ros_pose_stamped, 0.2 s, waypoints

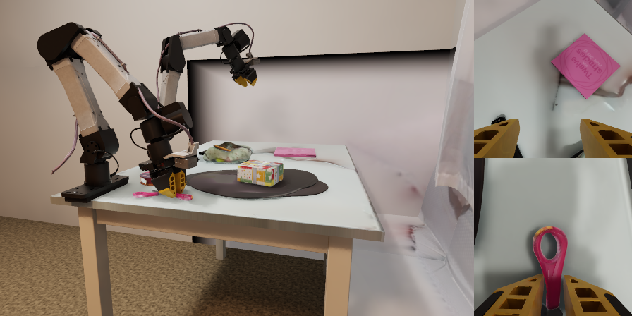R 228 -188 14, 37 -10 -92, -28 -96 -1, 16. L 286 510 319, 40 47 -79, 76 -66 0, 50. Camera 551 -893 243, -22 96 -18, 98 22 0
right_pose: {position: {x: 0.2282, y: -0.1880, z: 0.0145}, orientation: {x: 0.971, y: -0.139, z: 0.193, w: 0.025}}
right_gripper: {position: 0.0155}
left_pose: {position: {x: 0.2864, y: 0.5101, z: 0.3193}, orientation: {x: -0.860, y: -0.393, z: -0.297, w: 0.136}}
left_gripper: {position: 0.0503}

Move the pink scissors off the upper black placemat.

right_pose: {position: {x: 0.2374, y: -0.1924, z: 0.0157}, orientation: {x: 0.963, y: -0.145, z: 0.223, w: 0.035}}
right_gripper: {position: 0.0094}
left_pose: {position: {x: 0.2864, y: 0.5101, z: 0.3193}, orientation: {x: -0.860, y: -0.392, z: -0.297, w: 0.135}}
left_gripper: {position: 0.0502}
